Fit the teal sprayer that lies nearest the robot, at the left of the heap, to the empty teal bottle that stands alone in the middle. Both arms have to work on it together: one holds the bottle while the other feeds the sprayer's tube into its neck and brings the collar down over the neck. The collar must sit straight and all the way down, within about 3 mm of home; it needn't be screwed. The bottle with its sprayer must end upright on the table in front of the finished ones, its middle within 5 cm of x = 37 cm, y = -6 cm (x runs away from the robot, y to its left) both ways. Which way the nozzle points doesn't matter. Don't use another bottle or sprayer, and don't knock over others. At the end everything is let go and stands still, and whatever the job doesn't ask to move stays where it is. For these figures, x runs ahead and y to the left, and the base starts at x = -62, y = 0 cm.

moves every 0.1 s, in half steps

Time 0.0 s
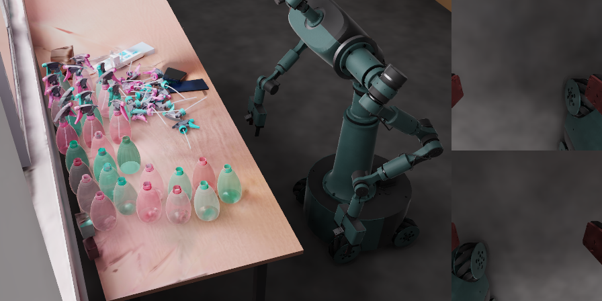C540 R534944821490599498473499596086e598832848 L613940631486599495468500595086e681824647

R495496509499504502500e500498506
R486484529497510503500e503492522 L499498504
R469464561494522506500e505484542 L499498504
R447442590492532510500e507472561
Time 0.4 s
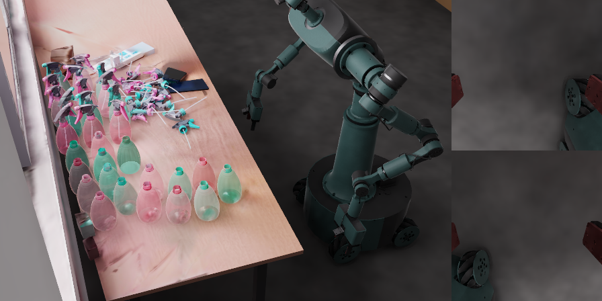C540 R528938831485599496487502599086e599829854 L613940631486599495468500595086e681824647

R426414606489536515500e506462578
R407382614484536522500e506448589
R388348612482536530500e503436598
R382318593478530533500e496424600
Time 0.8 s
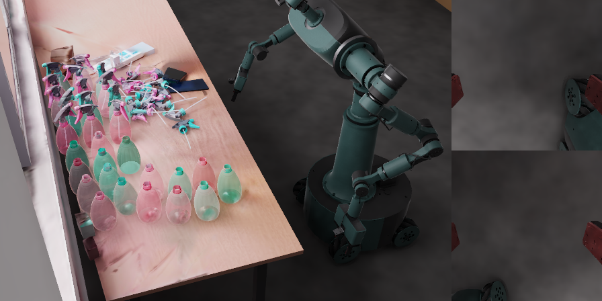C540 R505909855464593490514515598086e599817873 L613940631486599495468500595086e681824647

R377286564476522534500e491416596
R383266528473514535500e483410589
R397254487471502535500e476404583
R422260451473492531500e471404575
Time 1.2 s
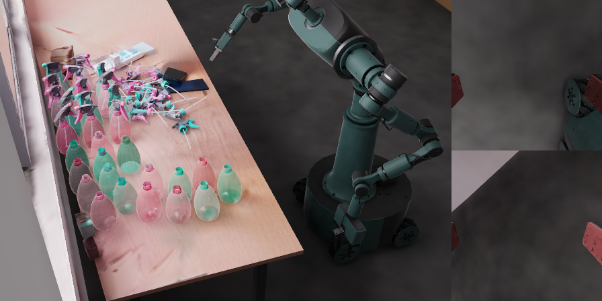C540 R481857858440576476514540590086e596798892 L613940631486599495468500595086e681824647

R450276418473486525500e466408563
R479304398475480519500e464416549
R503340391479478512500e466426539
R516378402483480507500e467440529
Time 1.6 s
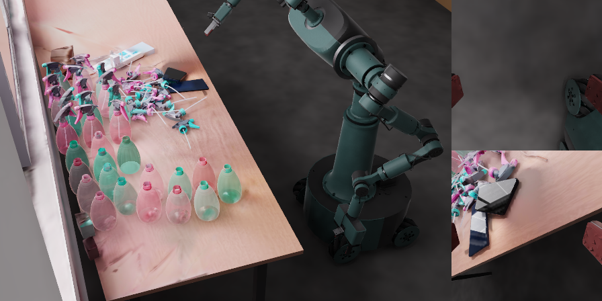C540 R477816836435561454496557582086e589782902 L613940631486599495468500595086e681824647

R522418423488482504500e477456520
R518456453494488500500e486476510
R510488484e494492504
R503502499
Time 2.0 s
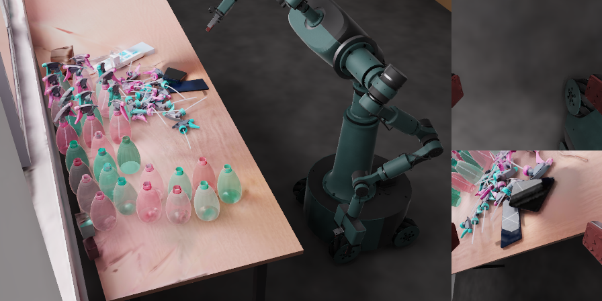C540 R479806828438558447489561578086e586776904 L613940631486599495468500595086e681824647

R502506501
R502506501
R503506499
R503506499
R502502501
L502496482498498499500e503500492
L508482427488494498500e507496473
L510460358477490499500e513490448
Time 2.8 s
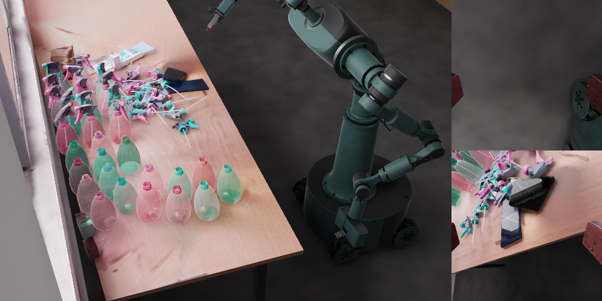C540 R479807827438558447490561578086e586776904 L614937620487599489465506594086e682823642

L507430298466486499500e516484421
L495392256458484501500e515476399
L474348238451482507500e508468387
L447304237448484516500e502456374
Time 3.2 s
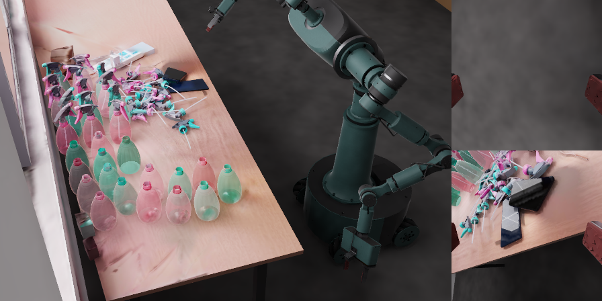C540 R479807827438558447490561578086e586776904 L611909567487589456452533581086e684817621

L419266258446488522500e493448371
L397236297446490528500e479442373
L386222350451494534500e472436383
L377222402454502537500e465434391
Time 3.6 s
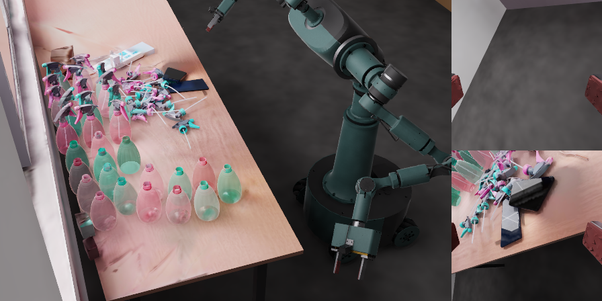C540 R479807827438558447490561578086e586776904 L589852528474561425437548561086e680804595

L384238449460506537500e460436404
L397270486467508535500e459442421
L416314512475508532500e462450439
L439366519482508523500e470462456
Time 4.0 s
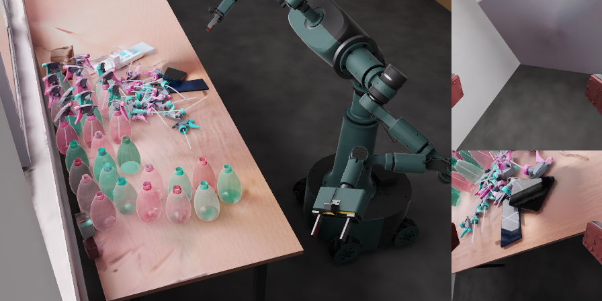C540 R479807827438558447490561578086e586776904 L570810525459536416428544554086e673794580

L465424516489506513500e484478478
L487472508496504505500e494492492
L497496501
hold
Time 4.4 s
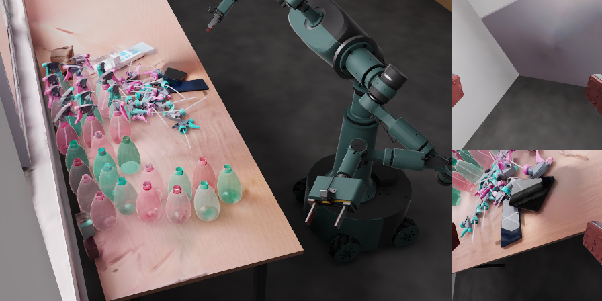C540 R479807827438558447490561578086e585776904 L565799527454529416427542555086e670791577

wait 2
B505500499
B510500499
B515500499
B518500500
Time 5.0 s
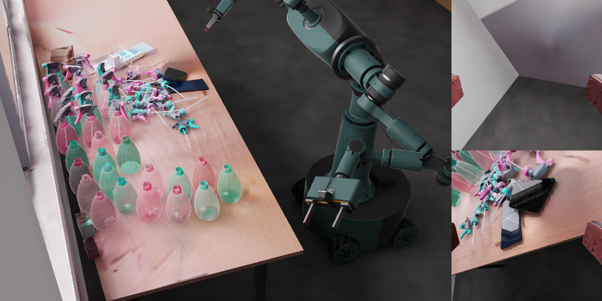C540 R477807827438558447490561578086e584776903 L563799526454529416427542555086e668791577

B518500500
B518500500
B518500500
B518500500
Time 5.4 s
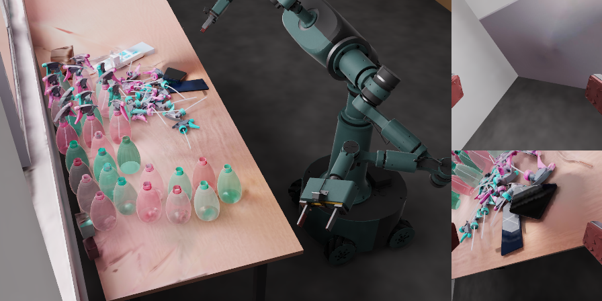C540 R473807825438558447490561578086e579776902 L558799525454529416427542555086e664791575

B519500500
B519500500
B519500500
B519500500
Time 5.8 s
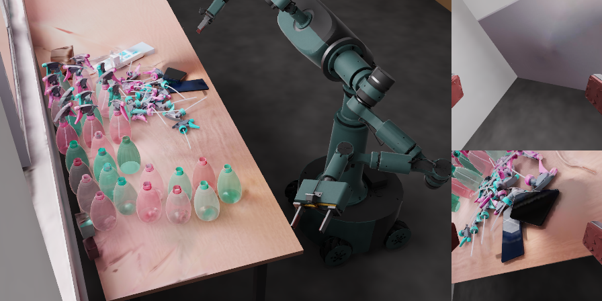C540 R468807824438558447490561578086e574776900 L554799523454529416427542555086e659791574

B518500500
B518500500
B518500500
B518500500
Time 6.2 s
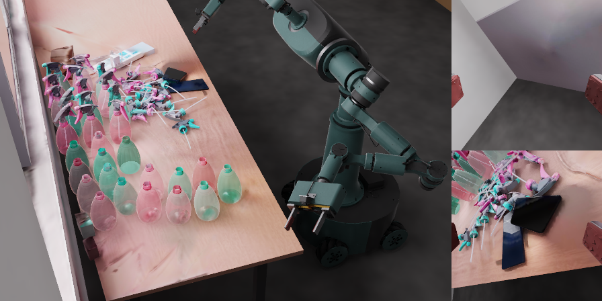C540 R464807822438558447490561578086e570776899 L549799522454529416427542555086e654791572

B519500500
B519500500
B519500500
B518500500
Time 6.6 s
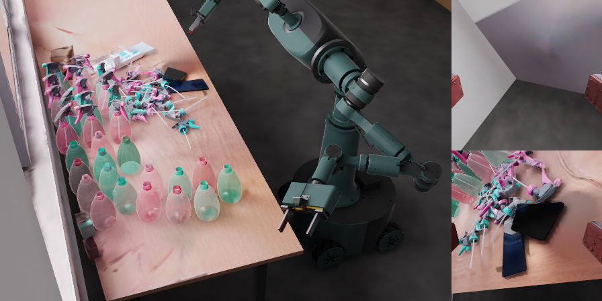C540 R459807821438558447490561578086e565776897 L545799520454529416427542555086e650791570

B518500500
B518500500
B518500500
B519500500
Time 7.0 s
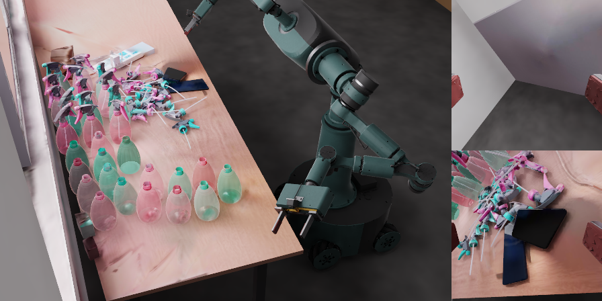C540 R454807819438558447490561578086e561776896 L540799519454529416427542555086e645791569

B519500500
B519500500
B518500500
B518500500
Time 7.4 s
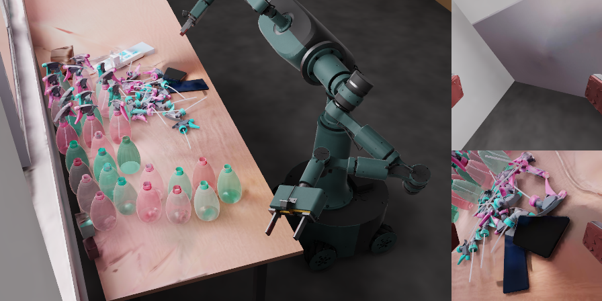C540 R450807818438558447490561578086e556776894 L535799517454529416427542555086e641791567

B518500500
B518500500
B519500500
B519500500
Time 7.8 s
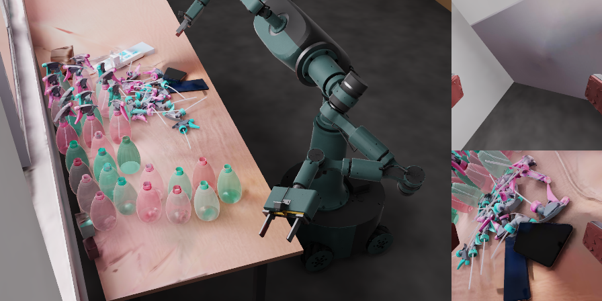C540 R445807816438558447490561578086e552776893 L531799516454529416427542555086e636791566

B519500500
B513500500
B508500500
hold
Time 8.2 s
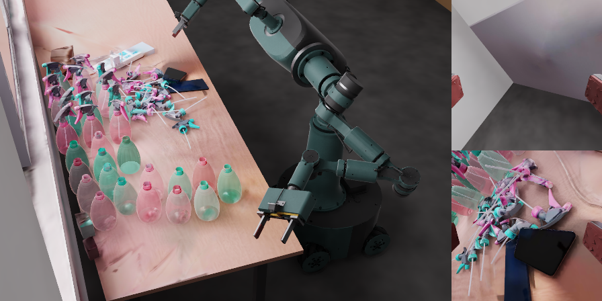C540 R442807815438558447490561578086e548776892 L528799515454529416427542555086e633790565

hold
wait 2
L498498499e497496497
L490496499e491488489
L477492499498504499500e484478480
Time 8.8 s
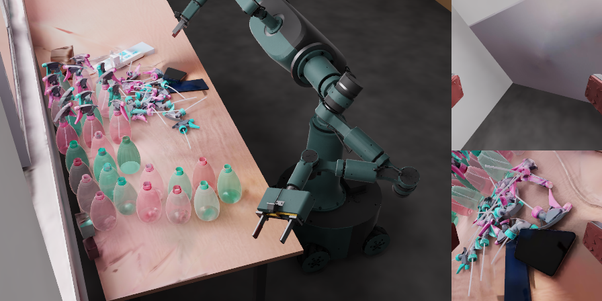C540 R442807815438558447490561578086e548776892 L527799514454530416427541555086e632790564

L464486501494506498500e476466471
L452484505494508498500e464458463
L438480509494510498500e453450459
L426478513494512500500e441442455
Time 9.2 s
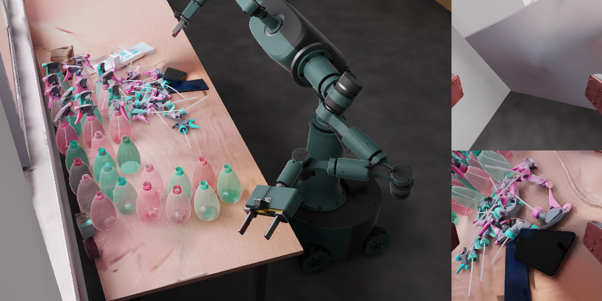C540 R442807815438558447490561578086e548776892 L515795515449526418431544558086e622779555

L412478523494514500500e429438455
L404484533496516501500e415438459
L389484547496518501500e402438465
L380488563497520501500e385442472
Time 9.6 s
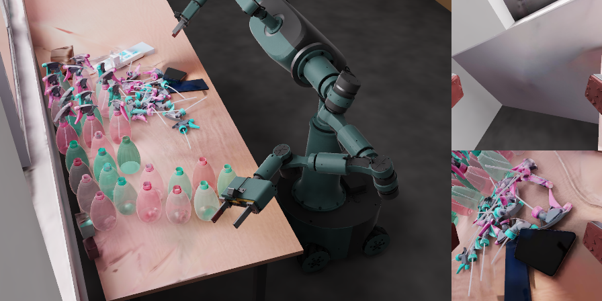C540 R442807815438558447490561578086e548776892 L493791523439523424438545564086e604766548

L376498581501522504500e379450483
L371500596501524504500e369454494
L371510613505526504500e367464508
L376522631509526505500e363474519
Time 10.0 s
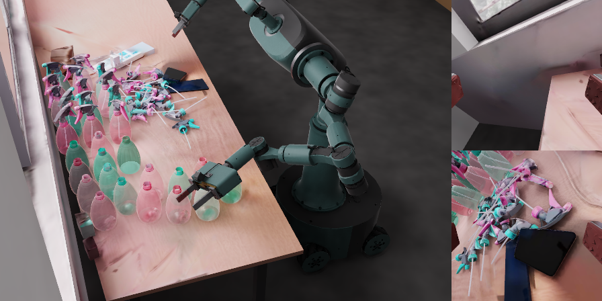C540 R442807815439558447490561578086e548776892 L466792545426522437448540575086e576757547

L381526652511526506500e358482533
L392534664513526504500e362492546
L403540674516526503500e371500556
L420544682518526502500e381508566
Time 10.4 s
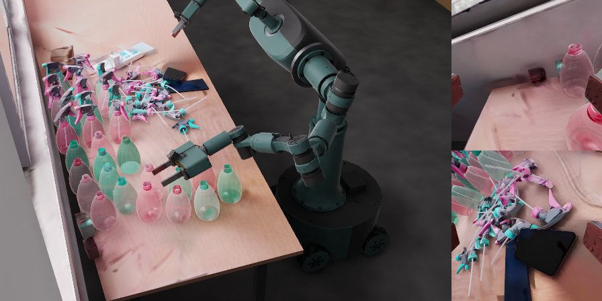C540 R442807815439558447490561578086e548776892 L444799579415525454462529588086e548756557

L437546681521524501500e394516570
L453546678521522501500e406520574
L467544673522520499500e418522576
L479538662522518499500e431522574
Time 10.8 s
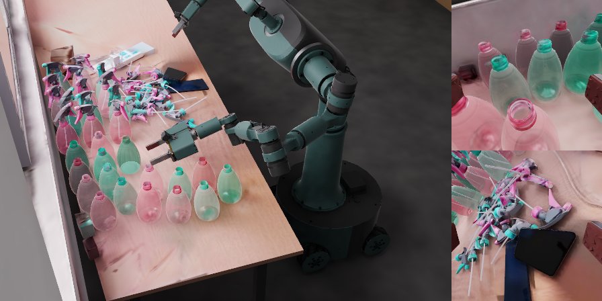C540 R442807815438558447490561578086e548776892 L435808616409531473476514596086e529760572

L491534647520516498500e444522568
L498530626518514497500e456520561
L502522600513510498500e467516548
L504516571509508499500e478512535
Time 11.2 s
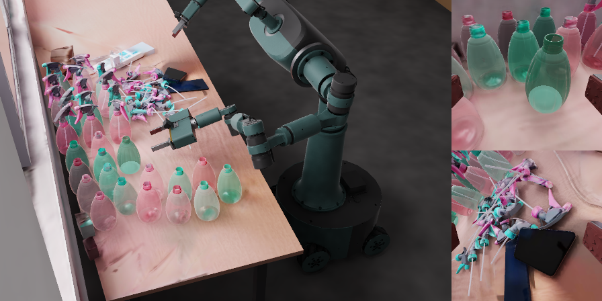C540 R442807815438558447490561578086e548776892 L434814641407535485485503599086e520764584

L503510541507504498500e489508520
L501504515e496504507
L501502504
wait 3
R499502502e500500500
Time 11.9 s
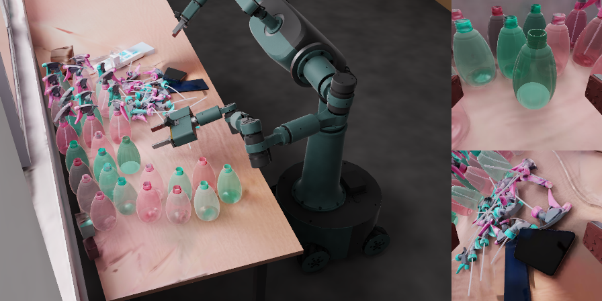C540 R442807815438558447490561578086e548775892 L434815644407535487486501599086e518764586

R496506505501502496500e492492504
R493508508503504492500e482478509
R489512513504504489500e473466512
R485516518505506485500e464456513
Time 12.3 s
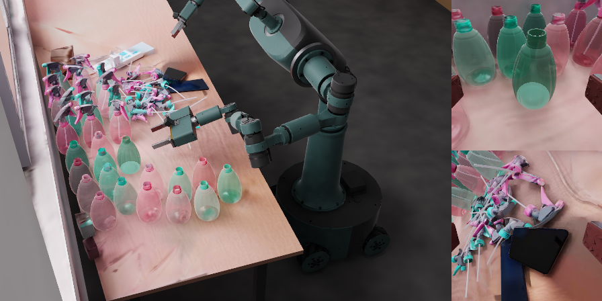C540 R440809817441563450496560580086e544770893 L434815644407535487486501599086e518764586

R480516521506508481500e453448514
R476516521507508479500e443438513
R472514522507510479500e436430508
R468512521508514477500e427426503
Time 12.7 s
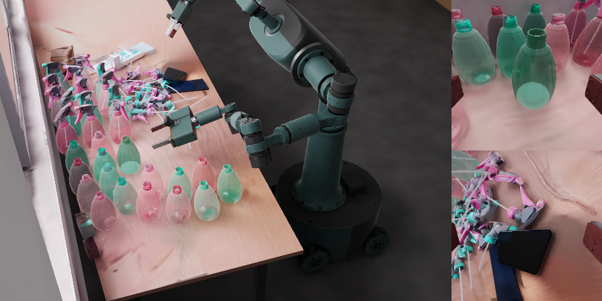C540 R435813822449574457512556582086e531757895 L434815644407536487486501599086e518764586

R463508517509516478500e417422496
R455502508511516478500e408418486
R451500501511518478500e401418475
R449496489511520480500e397418461
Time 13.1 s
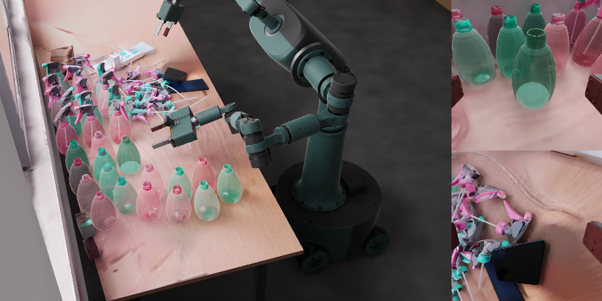C540 R425813824457585470533546582086e511739891 L434815644407536487486501599086e518764586

R447496476509520480500e392424449
R444496458508520482500e389426434
R445494444508522484500e391434422
R449494424507522485500e391444409
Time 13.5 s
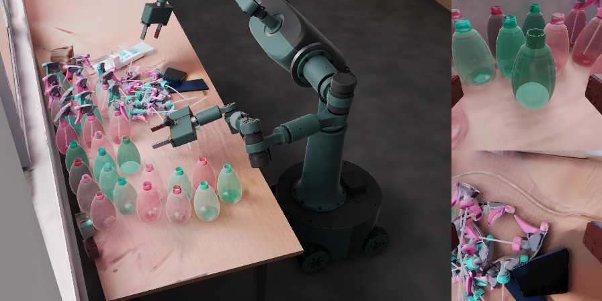C540 R413812814465592482553536577086e488724877 L434815644407536487486501599086e518764587

R453498406506522487500e394452395
R461502388504520489500e401462385
R473508373502518488500e408472377
R487514361500518487500e419482370
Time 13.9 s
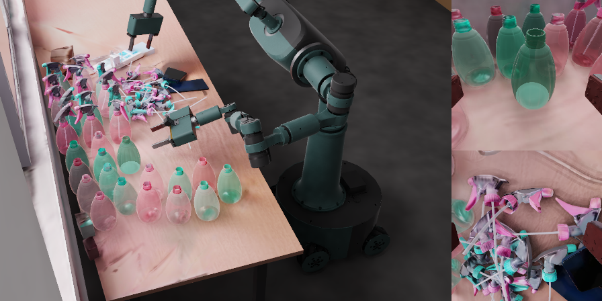C540 R406813790472595489569528567086e467717852 L434815644407536487486501599086e518765587

R503518351497518489500e428492367
R519524346498518487500e441502367
R535530343498518487500e451510363
R550532342496516486500e464516368
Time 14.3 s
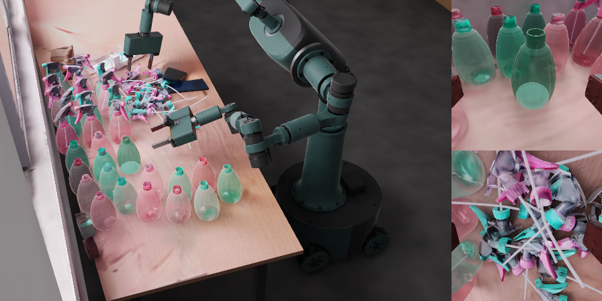C540 R411818757480597490581522554086e455718824 L434815644407536487486501599086e518765587

R563532348495516484500e476520374
R575532356495516484500e487524382
R586530362497512484500e495526387
R590528374497510484500e503526396
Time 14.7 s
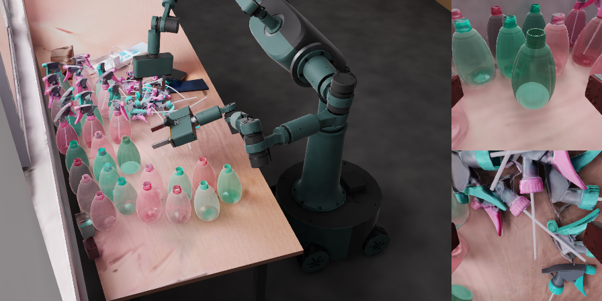C540 R427825726491599488589513543086e452723799 L434815644407536487486501599086e518765586

R592526389497512484500e509524410
R589522403496512486500e512524420
R584516418498508487500e514520433
R572512436499506489500e515518444
